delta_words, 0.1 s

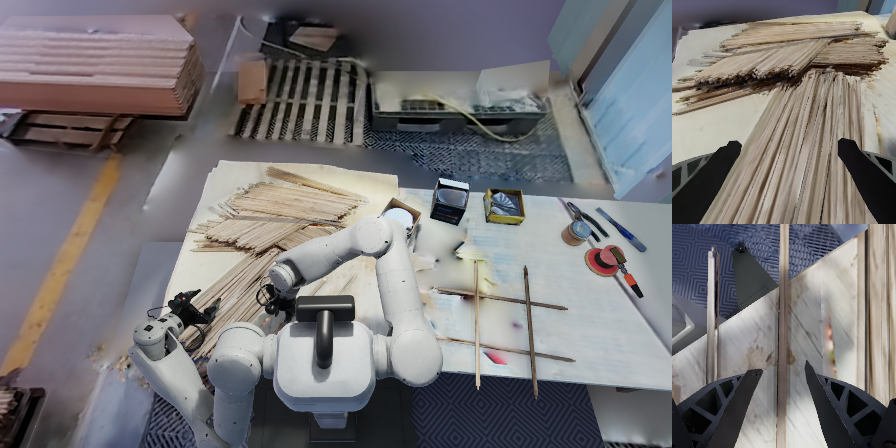R -195 1272 397, -20 95 -24, -77 0 63, 41. L -431 1204 450, 33 58 74, 92 -2 -39, 82. Camera 1361, -1 86 51, 100 1 0

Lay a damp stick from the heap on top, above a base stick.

R down 24 open 1
